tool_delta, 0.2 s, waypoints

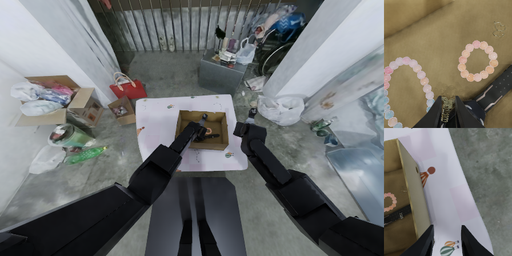R 263 506 274, 16 85 51, 95 1 -32, 29. L 57 646 344, 25 90 37, 84 -1 -55, 14. Base. Camera 688, 0 87 50, 100 0 0

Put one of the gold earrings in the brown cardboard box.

R500500500500500500501 L505503504500501502486 B500500500
